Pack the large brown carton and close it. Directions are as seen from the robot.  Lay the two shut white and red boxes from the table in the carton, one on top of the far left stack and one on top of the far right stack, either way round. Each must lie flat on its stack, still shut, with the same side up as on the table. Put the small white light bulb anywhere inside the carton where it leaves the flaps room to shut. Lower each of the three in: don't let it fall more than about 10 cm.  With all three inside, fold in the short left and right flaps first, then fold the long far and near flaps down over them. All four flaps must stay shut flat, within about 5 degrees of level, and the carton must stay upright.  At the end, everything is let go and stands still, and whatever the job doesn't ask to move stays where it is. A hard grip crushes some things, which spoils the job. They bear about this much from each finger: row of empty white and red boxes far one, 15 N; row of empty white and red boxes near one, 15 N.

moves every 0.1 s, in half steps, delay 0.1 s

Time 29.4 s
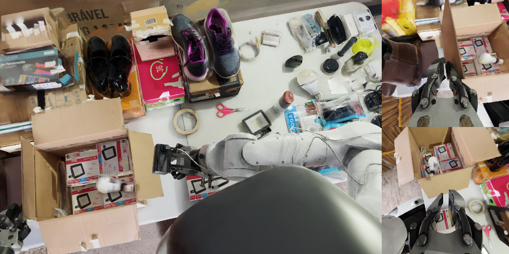C575 R477709280417556505505498600008e607680282 L390700250496554584600500505000e408597161

R525644506497496516500e541526444 L581524539492514499500e487510525
R516648504497496516500e512538451 L570542534490512498500e478528526
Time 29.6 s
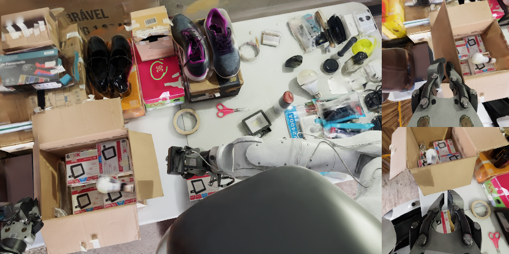C575 R479722281413549503503498600005e612681277 L397702255500557582600501500000e407598163

R510646502497494518500 L562554528488512497500
R494636500498494514495 L540546519494508500500
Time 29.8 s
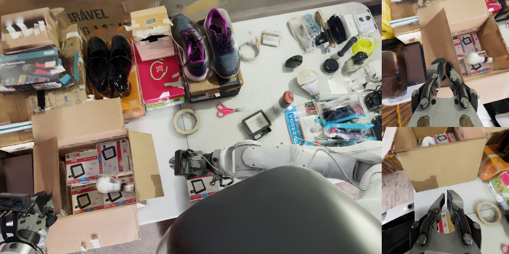C575 R479732281410543501501498600004e612684273 L402706257503560580600500496000e405600164

R479626498499496513495 L523536512496504498500
R446572488499498508500 L514530504
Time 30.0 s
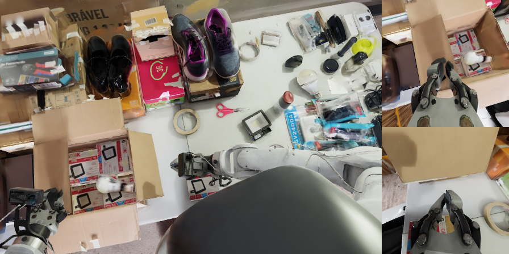C575 R476747282407536499498498600000e607690270 L406711259505562579600500493000e403606164

R425536481 L510524502
R417502480e433534485 L504516500
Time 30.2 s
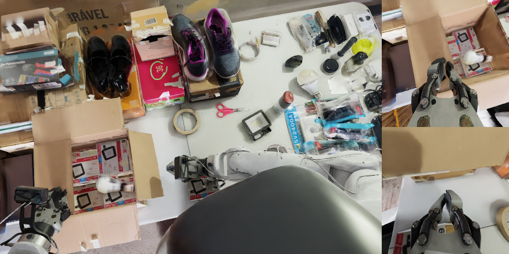C575 R472752280407537499498499600000e601693269 L407713259506562578600500493000e402609163

R430502486e440526483 L501506498
R486480498 L481494473500502500500
